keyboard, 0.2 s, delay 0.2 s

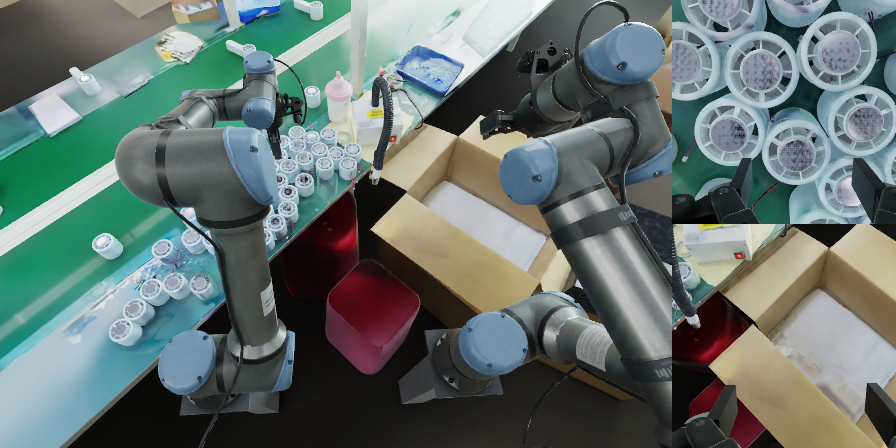R 351 548 540, -3 90 45, 100 0 6, 87. L -192 867 794, 0 100 0, 20 0 -98, 71. Camera 954, 0 86 51, 100 0 0

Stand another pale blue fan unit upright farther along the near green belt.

L> d9 f1 s14 x1
